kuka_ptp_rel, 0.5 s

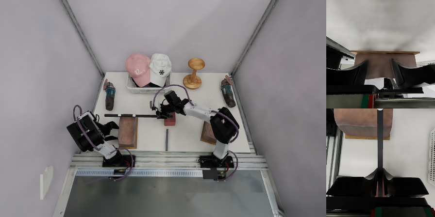R joints 43 103 71 -17 -36 -39, 268 64 109, -2 79 -62, 100 7 7, 14. L joints 38 91 45 -61 18 -55, 172 338 37, -1 -42 -91, 99 9 -5, 69. Camera -178 15 964, 51 2 -86, 1 -100 -1

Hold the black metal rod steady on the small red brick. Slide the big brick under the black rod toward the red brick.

R: PTP_REL {A1 -0.03, A2 0.17, A3 0.42, A4 -0.59, A5 -0.03, A6 -0.08}
R: GRIP(0.0)
L: PTP_REL {A1 -6.04, A2 -3.59, A3 -2.90, A4 2.18, A5 2.45, A6 -6.03}
L: GRIP(69.4)
